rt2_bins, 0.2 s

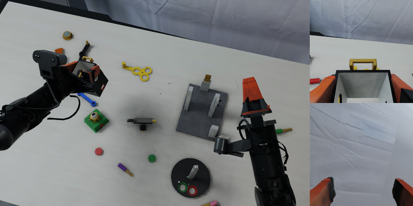R 389 -148 366, 86 40 31, -42 24 87, 70. L 438 256 203, 87 -24 -43, -15 -96 24, 58. Camera 68 -32 895, 41 10 -91, 25 -97 0

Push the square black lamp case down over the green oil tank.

0 128 128 128 128 128 128 80 115 122 119 144 129 106 211
